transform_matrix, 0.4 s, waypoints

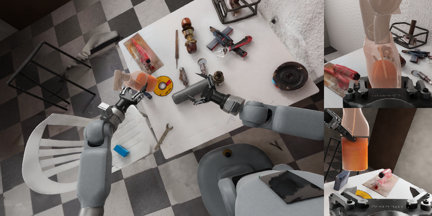R 498 115 171, 76 62 -19, 64 -71 29, 101. L 563 323 217, 68 -60 -42, -64 -77 4, 57. Camera 208 137 947, 27 16 -95, -26 -94 -23
right matrix: -0.047 0.642 0.765 0.498 0.343 -0.709 0.616 0.115 0.938 0.291 -0.187 0.171; gripper: 0.101
left matrix: 0.350 -0.641 0.683 0.563 -0.242 -0.766 -0.595 0.323 0.905 0.043 -0.423 0.217; gripper: 0.057

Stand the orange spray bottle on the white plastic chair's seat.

right matrix: -0.039 0.642 0.766 0.494 0.349 -0.709 0.613 0.111 0.936 0.292 -0.196 0.167; gripper: 0.102
left matrix: 0.424 -0.488 0.763 0.547 -0.199 -0.872 -0.448 0.403 0.884 0.038 -0.466 0.230; gripper: 0.017
